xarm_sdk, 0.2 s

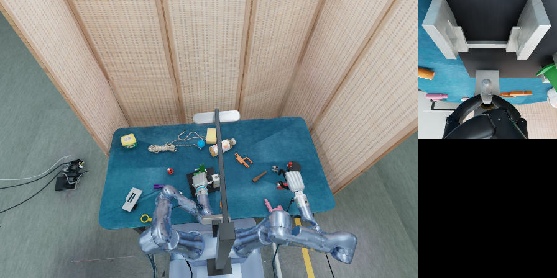R 320 -364 194, 36 72 -59, 85 0 52, 30, tips -31 98 112, -51 121 134, -52 87 95, -55 85 65, -70 83 53. L 371 18 60, 16 -69 -70, 97 23 -1, 9, tips 18 102 108, 43 108 134, 38 76 82, 48 74 63, 62 70 51. Camera -181 36 1406, 54 -2 -84, -6 -100 -1
right.set_servo_cartesian([320.4, -364.4, 193.7, 138.7, -37.7, 118.4])
right.set_gripper_position(269)
right.move_thumb(-31.4, 98.5, 112.0)
right.move_index(-51.5, 120.7, 134.0)
right.move_middle(-52.4, 86.8, 94.9)
right.move_ring(-55.1, 84.6, 64.8)
right.move_little(-70.4, 82.7, 53.1)
left.set_servo_cartesian([370.8, 17.6, 60.5, -179.2, 45.4, 104.0])
left.set_gripper_position(84)
left.move_thumb(17.9, 102.4, 108.2)
left.move_index(42.7, 107.5, 133.6)
left.move_middle(38.2, 75.8, 82.4)
left.move_ring(48.3, 74.5, 63.2)
left.move_little(62.4, 70.3, 51.2)

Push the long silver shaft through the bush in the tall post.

right.set_servo_cartesian([320.5, -364.4, 193.9, 138.8, -37.7, 118.3])
right.set_gripper_position(314)
right.move_thumb(-31.2, 98.6, 111.6)
right.move_index(-51.4, 120.1, 133.8)
left.set_servo_cartesian([371.9, 15.6, 59.6, -179.2, 45.4, 103.9])
left.set_gripper_position(0)
left.move_thumb(17.9, 102.4, 108.3)
left.move_index(42.6, 106.9, 133.3)
left.move_little(62.3, 70.3, 51.1)
